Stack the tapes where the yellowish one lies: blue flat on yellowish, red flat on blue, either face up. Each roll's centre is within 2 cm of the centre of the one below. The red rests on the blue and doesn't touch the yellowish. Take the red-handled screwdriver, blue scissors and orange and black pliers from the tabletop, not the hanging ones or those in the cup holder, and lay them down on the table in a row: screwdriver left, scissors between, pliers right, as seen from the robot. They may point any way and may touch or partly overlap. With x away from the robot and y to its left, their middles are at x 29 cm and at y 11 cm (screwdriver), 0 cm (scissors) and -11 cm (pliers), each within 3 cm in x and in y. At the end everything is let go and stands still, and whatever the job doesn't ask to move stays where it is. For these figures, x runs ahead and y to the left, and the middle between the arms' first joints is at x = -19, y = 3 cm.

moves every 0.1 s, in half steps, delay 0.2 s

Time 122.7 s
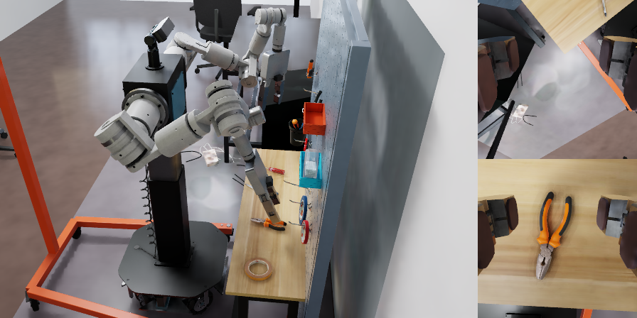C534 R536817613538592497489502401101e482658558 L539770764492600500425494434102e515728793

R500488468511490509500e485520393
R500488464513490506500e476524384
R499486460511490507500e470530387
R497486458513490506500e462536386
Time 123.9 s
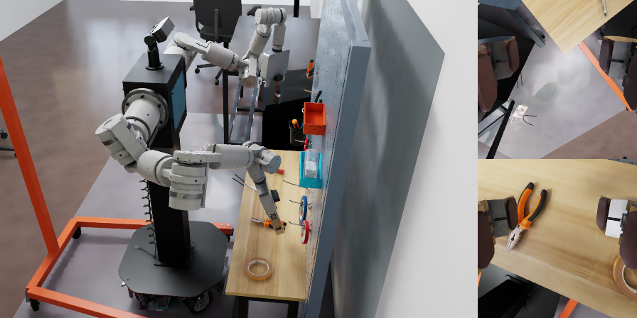C534 R534809592528591529516525405101e459678499 L539770764492600500425494434102e515728793

R498496480506498497500e466522470
R499498488e480512484
R499500494e493504493
hold
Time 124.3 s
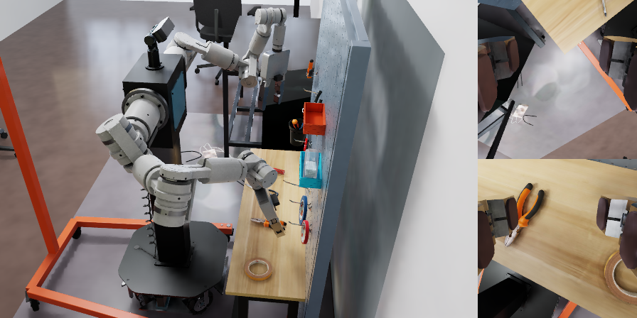C534 R534808588530589533518529406101e452682492 L539770764492600500425494434102e515728793

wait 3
R499502492e493504495
R497502474504504501500e478506485
R496502452509510505500e461508475
R496504432511518509500e445514466
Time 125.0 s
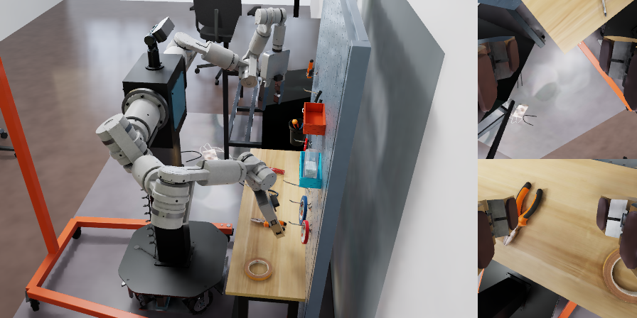C534 R533809586529589535517531406101e448684489 L539770764492600500425494434102e515728793

R495504424517522508500e429524461
R492504422523524507500e412534457
R493502424529528506500e402548458
R494500432535530504500e390564461
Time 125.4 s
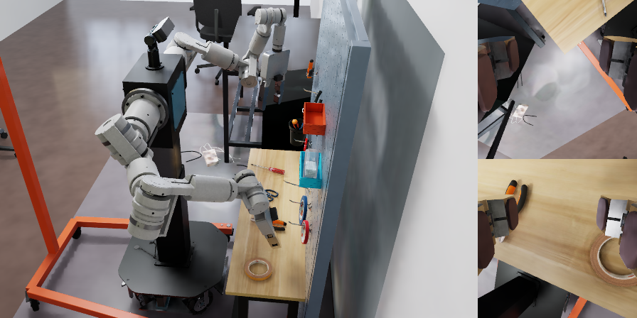C534 R530810572529586541502543410101e434690482 L539770764492600500425494434102e515728793

R496498448542532501500e387578470
R501498462548532496500e389592480
R509498477550532494500e394606493
R511502489550532494500e408614507
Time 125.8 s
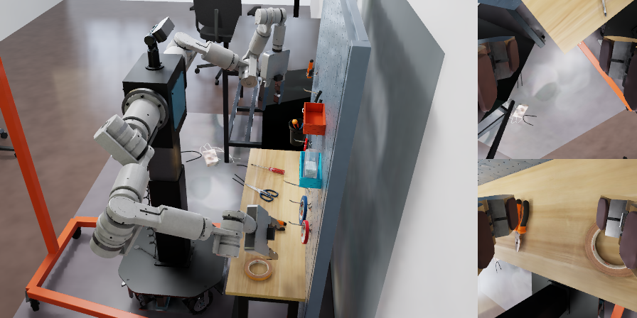C534 R531808561540571559485568428101e412705476 L539770764492600500425494434102e515728793

R518502512553530489500e418628520
R527500523551530488500e432628535
R530500533549528488500e447626545
R531496542545524488500e462618551
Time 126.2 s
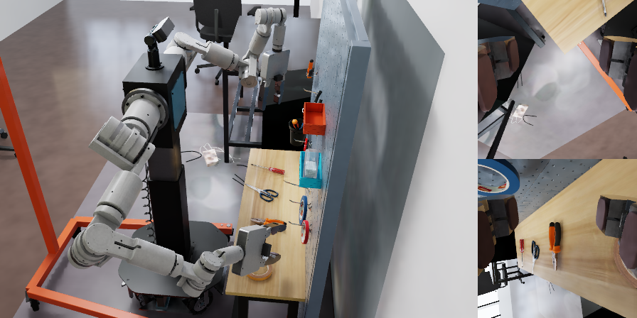C534 R535809562561539569478592467101e394732481 L539770764492600500425494434102e515728793

R530496551539520491500e478604553
R529498553533516492500e486590552
R526496547527514493500e496572545
R517496540520510496500e496552537
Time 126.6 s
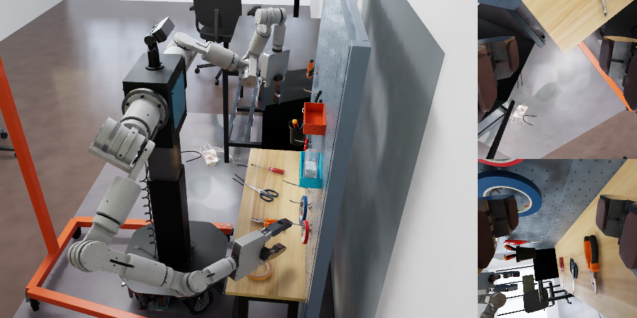C534 R541808571572518568482598493101e389750489 L539770764492600500425494434102e515728793

R509498525512504499500e501530522
R503498510e501512508
hold
hold
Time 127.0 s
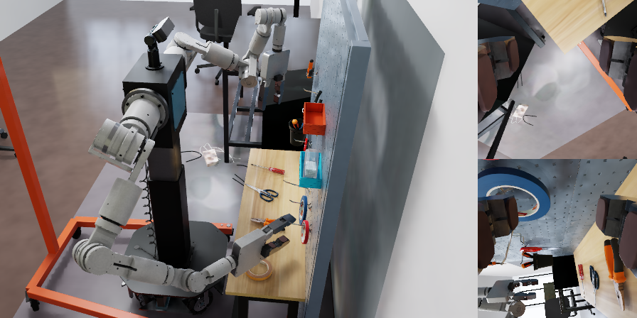C534 R544808576575510565484599504101e388759495 L539770764492600500425494434102e515728793

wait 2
R529506519498502496500e512526519
R578510561497506492500e543568551
R588500578499506492500e554574560
R548490546501502494500e530538533
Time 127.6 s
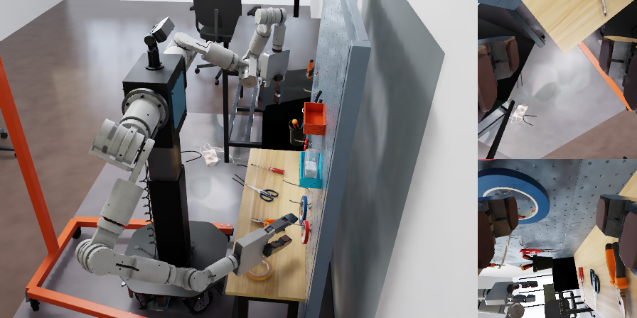C534 R553810583577508563487599503101e392765499 L539770764492600500425494434102e515728793

R512490513
R502500500
hold
hold
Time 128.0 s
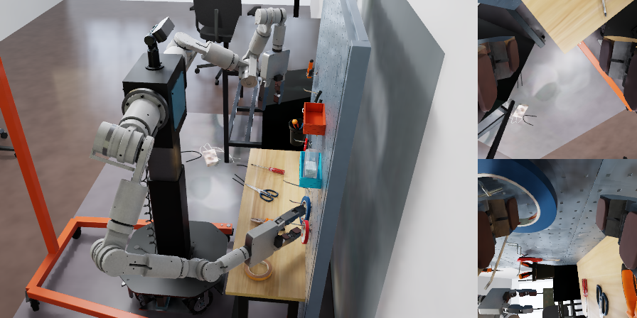C534 R558807588577506563490599503101e397771504 L539770764492600500425494434102e515728793

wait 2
R502492500500500500472
R502484502500500500472
R504484501500500500473
R506486499500500500478
R504492500500500500496
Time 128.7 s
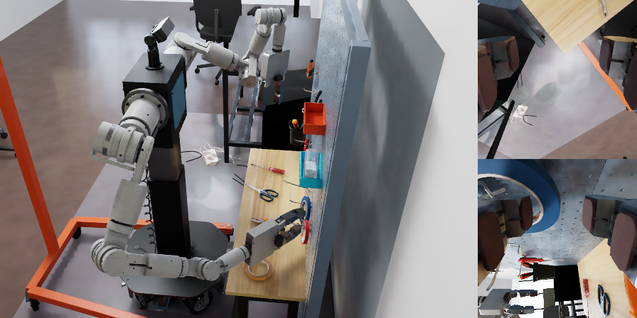C534 R558805588577506563490599503041e397770503 L539770764492600500425494434102e515728793

R502498500500500500493
R502500500500500500484
R502500500500500500482
hold
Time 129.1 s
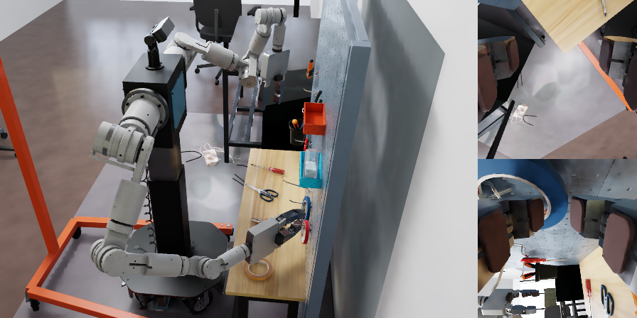C534 R558805588577506563489599504024e397770503 L539770764492600500425494434102e515728793

hold
hold
hold
hold
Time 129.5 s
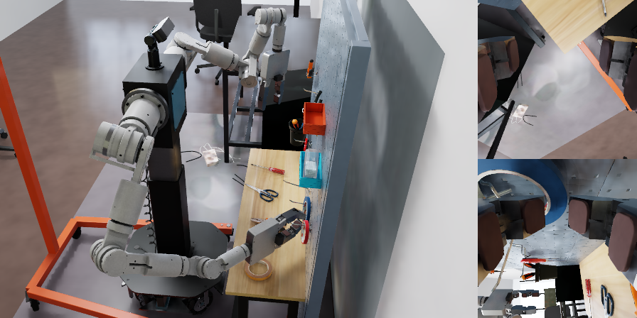C534 R558805588577506563489599504020e397770503 L539770764492600500425494434102e515728793

hold
hold
R490492503e486502504
R463476513504500500500e458506515
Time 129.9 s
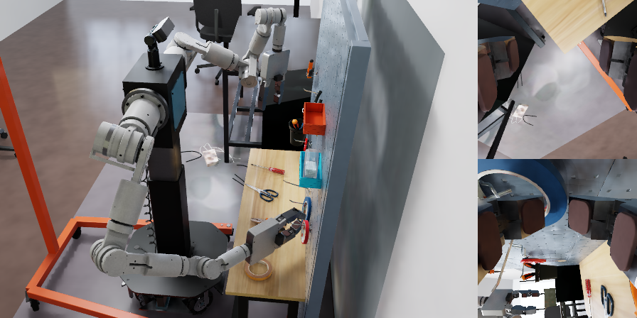C534 R558805588577506563489599504021e395770503 L539770764492600500425494434102e515728793

R435462514e425508527
R417458512e404506538
R414466505e398500541
R425480497498500500500e412494537
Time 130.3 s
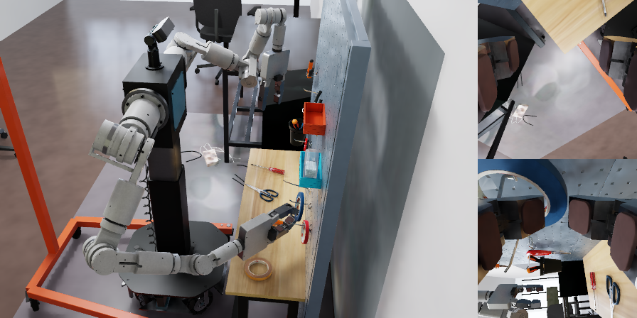C534 R547798590577505563489599505021e384770507 L539770764492600500425494434102e515728793

R449496496496500500500e442492523
R481500496e475494509
hold
hold
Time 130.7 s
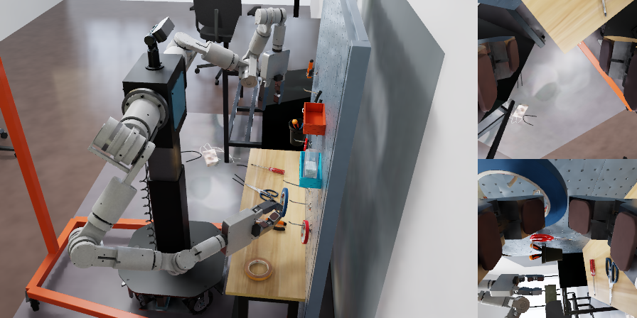C534 R536795590577506563489599503021e371770512 L539770764492600500425494434102e515728793

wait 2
R496504499500500502500e499494494
R490514497501496508500e503484479
R478530499504492516500e511472460
R469542496505490524500e517456443
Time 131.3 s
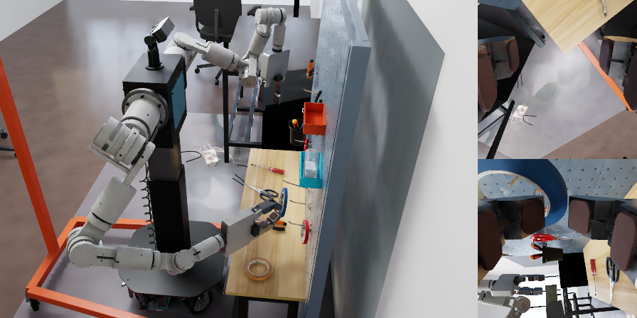C534 R535795590577507564487599505021e371767510 L539770764492600500425494434102e515728793

R458556489506486532500e526440430
R451560482506484535500e537428423
R446566472505486544500e546414418
R443566467504486548500e556402418
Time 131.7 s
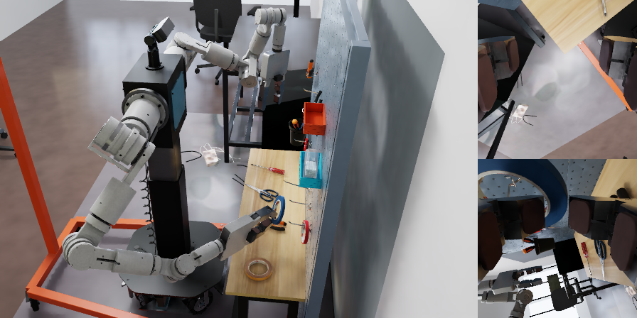C534 R527806588567520572465593507021e377756497 L539770764492600500425494434102e515728793

R442564459502488550500e571392423
R445560448498490553500e580384432
R447552446497492555500e590380443
R455542443495496553500e596382458
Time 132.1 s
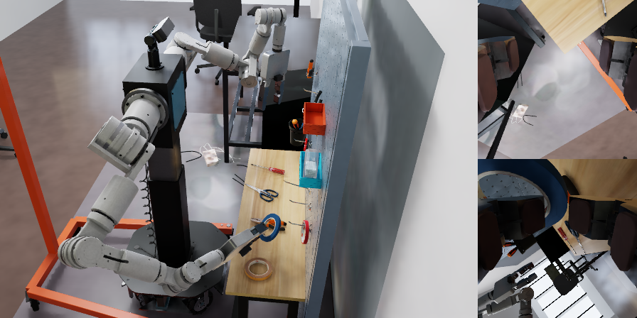C534 R514820580549540577431572506021e390735482 L539770764492600500425494434102e515728793

R461534442492498551500e601382473
R467524446490502552500e603388487
R478516450488502548500e601396502
R481512458487502540500e600406512
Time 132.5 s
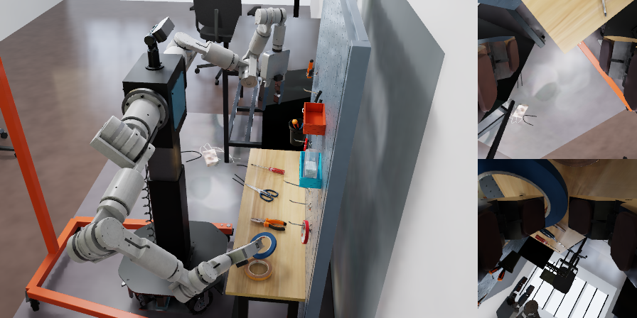C534 R506827568529559575408539505021e410711475 L539770764492600500425494434102e515728793

R487508463486504536500e587418519
R496500470488506530500e575432523
R496500480491504523500e561450523
R496498486492502517500e545464521
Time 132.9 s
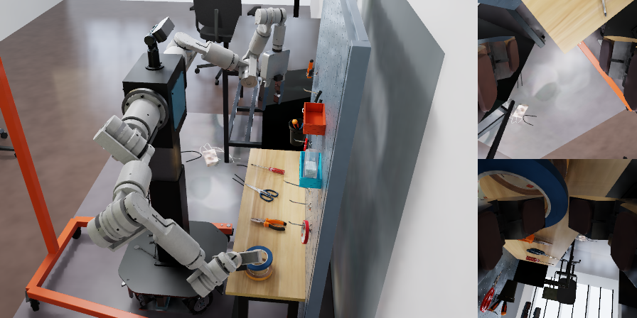C534 R504828560514571569401513507021e428694478 L539770764492600500425494434102e515728793

R499502490495502511500e528480513
Re511492505
hold
hold
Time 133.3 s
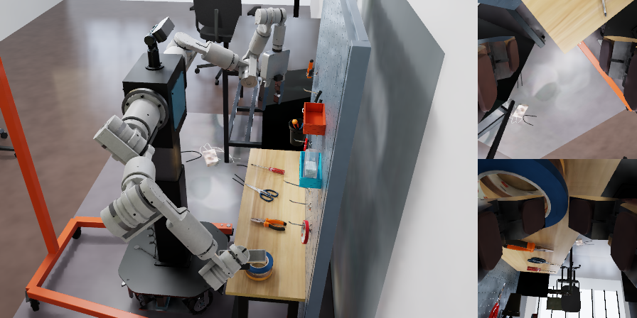C534 R503828558508574566400504508021e435688481 L539770764492600500425494434102e515728793

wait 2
R500508502e504504501
R502526502500500498500e512512502
R500532500e514514502
R496518500e506506501
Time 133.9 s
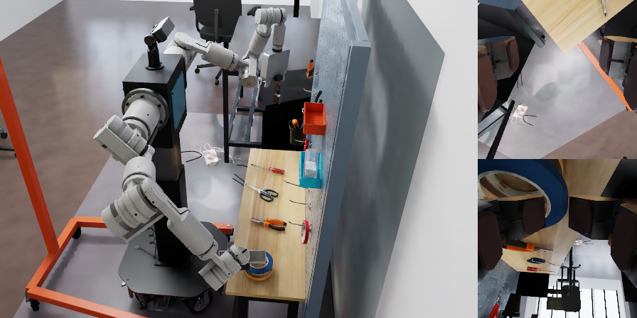C534 R503830558508574567400505508021e436689481 L539770764492600500425494434102e515728793

R498506500
hold
hold
hold
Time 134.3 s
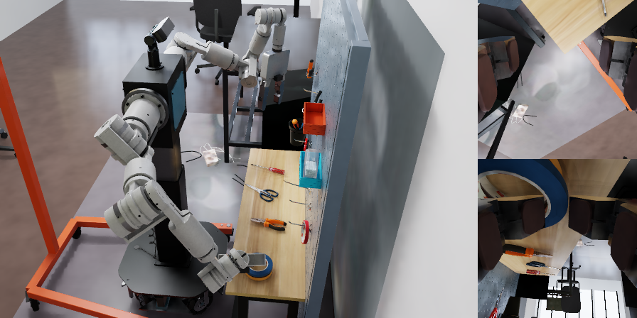C534 R502832559508574566400504508021e437690481 L539770764492600500425494434102e515728793

R500500500500500498525
R500498500500500500525
R502494500500500500538
R500492500500500500530
R500476500500500500509
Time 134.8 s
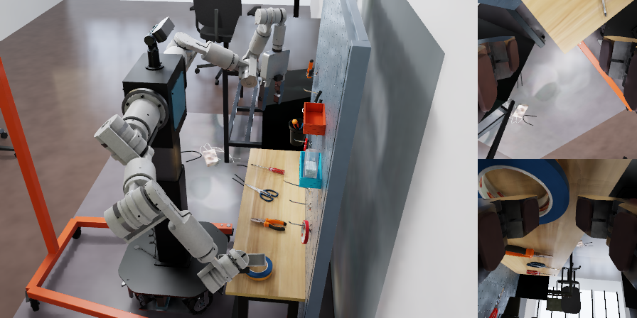C534 R503833558508574566400504508067e437690481 L539770764492600500425494434102e515728793

R500462498
R502442500500500498528
R502426500500500498526
R506452501502500500508
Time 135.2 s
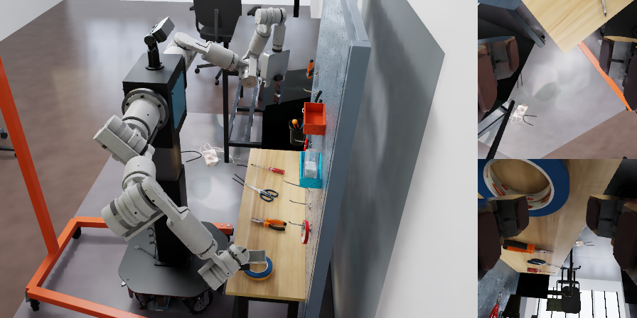C534 R502825558508575566400504508092e435686481 L539770764492600500425494434102e515728793

R506486501
Re492506497
Re489504495
hold
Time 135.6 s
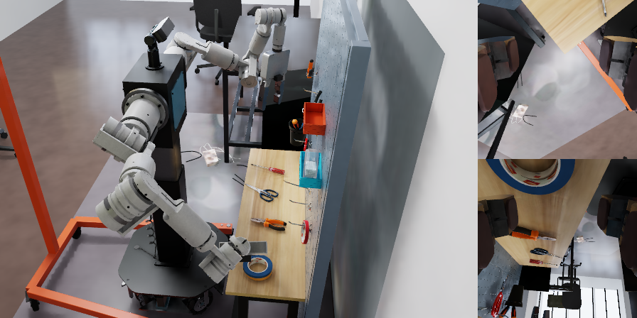C534 R503819558508574566400504507101e432682481 L539770764492600500425494434102e515728793

hold
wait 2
R502498500500500498500e489504495
R512494501505500491500e481516490
R524486501510500485500e468534484
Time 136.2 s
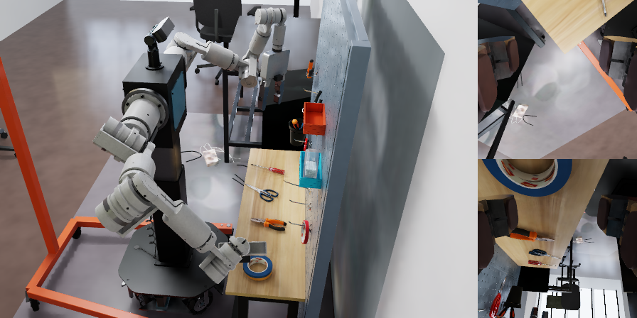C534 R502819558508574566400504507101e430684480 L539770764492600500425494434102e515728793

R534480500513502478500e455550479
R544474499519502471500e443568479
R550470496522504465500e437586482
R555466491521506459500e428598487
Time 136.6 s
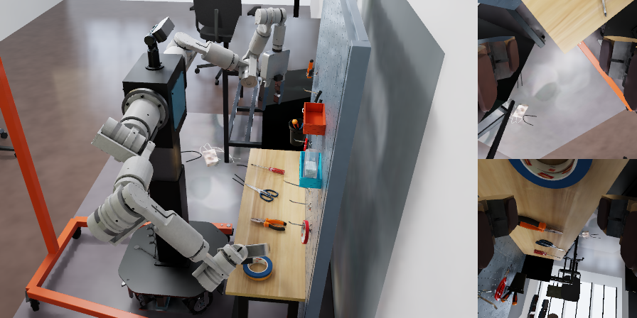C534 R510814558520565573403521508101e422694477 L539770764492600500425494434102e515728793

R551466492523508457500e427614495
R561458484522512451500e426620507
R555464485522514451500e430630521
R550466482520518449500e436634534
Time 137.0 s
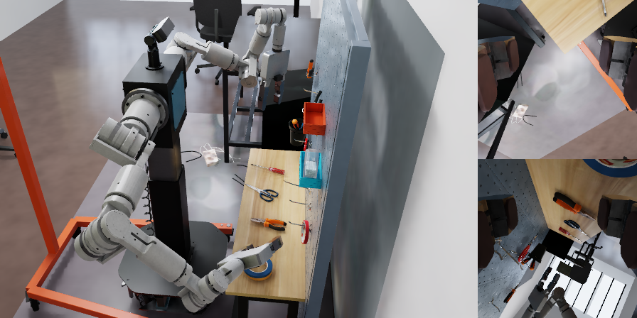C534 R521808556542542581415550518101e407717476 L539770764492600500425494434102e515728793

R550466480518522447500e440636550
R540474483516524452500e449630561
R536476483514526454500e461624571
R531482486511526458500e469612576
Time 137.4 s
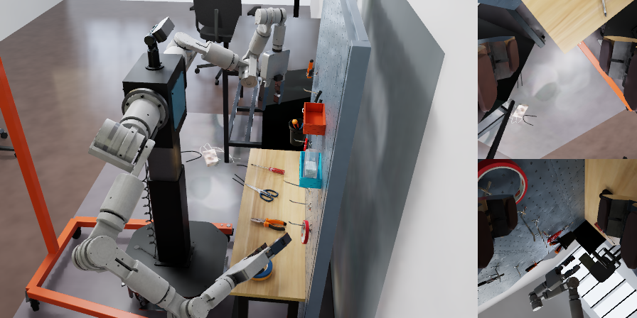C534 R532801552564511576444575536101e395743485 L539770764492600500425494434102e515728793

R525488489509526463500e478600579
R521490493508526469500e486588578
R518494498507522475500e489572572
R512496501505518479500e497556561
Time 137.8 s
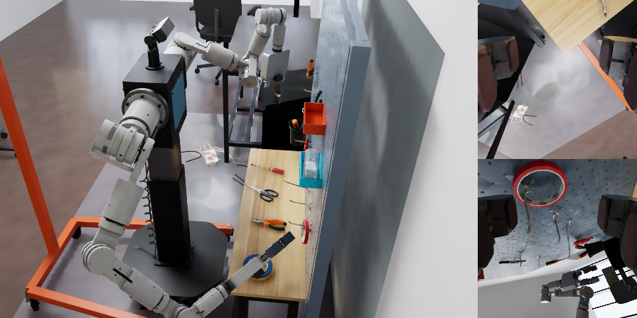C534 R537798550577486563476584549101e389764500 L539770764492600500425494434102e515728793

R508498499502514486500e497538545
R504500500503508492500e497522529
Re499508512
hold
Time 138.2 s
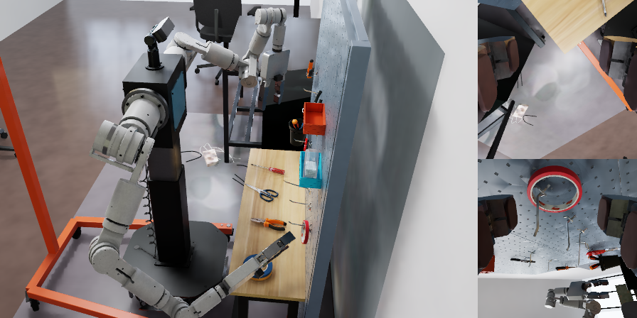C534 R539797549580475554491585552101e388774509 L539770764492600500425494434102e515728793

hold
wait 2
R529490519e506504503
R579472553498500500500e529512508
R586466558e533512508
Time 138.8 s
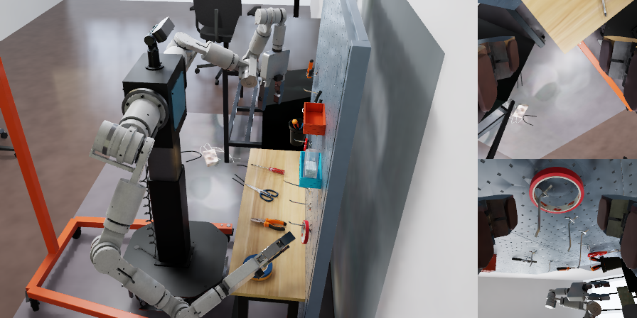C534 R542797550581475553491585552101e390775511 L539770764492600500425494434102e515728793

R540476531e517506504
R507490507
hold
hold
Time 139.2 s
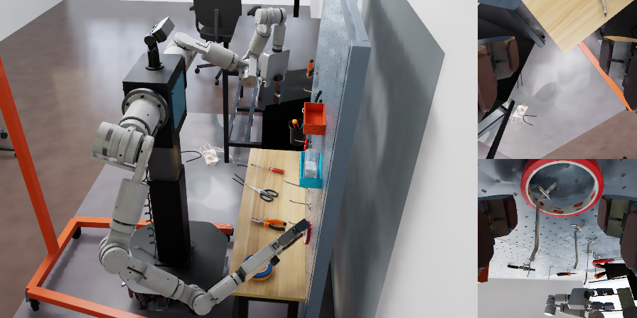C534 R553791558580474554492585552101e395777512 L539770764492600500425494434102e515728793

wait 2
R502502500
R502504498
R504502498
R504502500
R504504500
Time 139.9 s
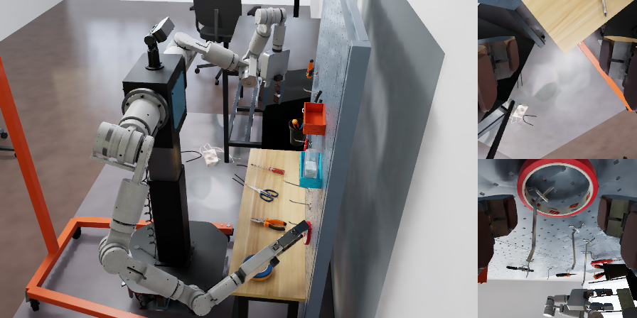C534 R553792558581475554492585552101e395777512 L539770764492600500425494434102e515728793

R504504500
R504502498500500500485
R502502498500500500485
R502502500500500500490
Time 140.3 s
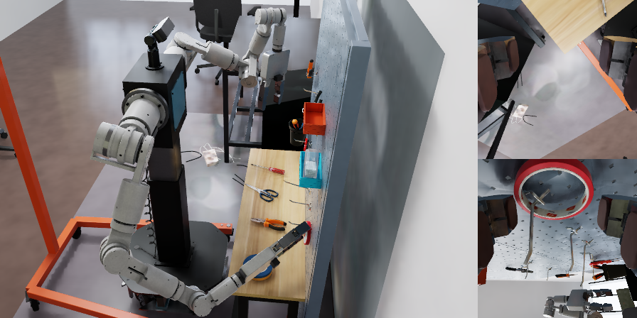C534 R554793557581475554492585552090e396777512 L539770764492600500425494434102e515728793

R500500500500500500490
hold
R500500500500500500506
hold
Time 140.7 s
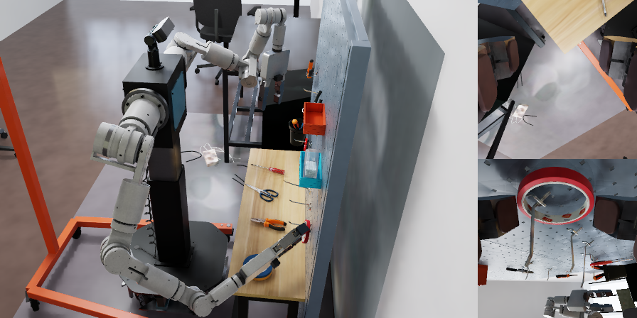C534 R554793557581475554492585552076e396777512 L539770764492600500425494434102e515728793

R500500500500500500505
hold
hold
hold
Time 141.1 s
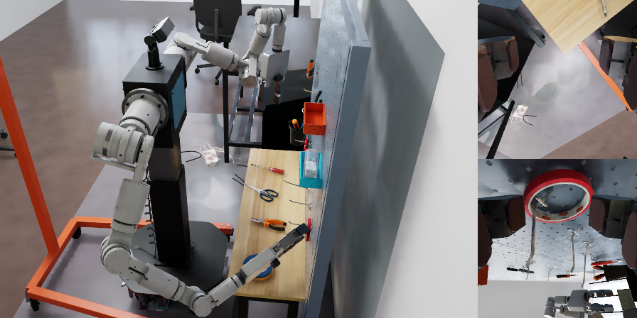C534 R554792557581475553492585552072e396777512 L539770764492600500425494434102e515728793

hold
hold
R498498502500500500531
R496496502500500500530
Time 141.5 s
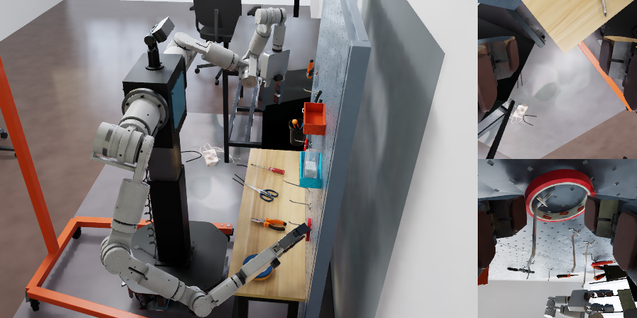C534 R554792557581475553492585552072e396777512 L539770764492600500425494434102e515728793

R494494503500500500509
R494494503
R496498500
hold
